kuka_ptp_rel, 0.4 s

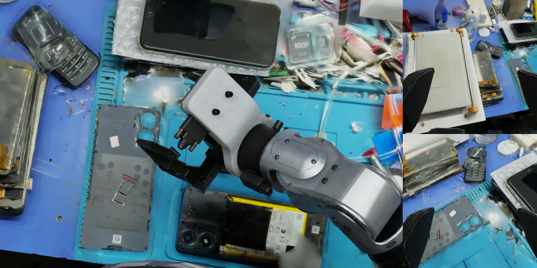R joints -32 -30 22 -34 50 63 6, 240 18 98, 38 75 -55, 80 -56 -22, 82. L joints 61 56 110 -32 -83 63 -47, 150 288 272, 77 -27 -58, -32 -95 2, 82. Camera 147 -5 860, 9 -1 -100, 2 -100 1

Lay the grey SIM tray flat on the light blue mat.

R: PTP_REL {A1 -8.33, A2 1.52, A3 18.54, A4 2.95, A5 8.23, A6 -2.22, A7 -17.78}
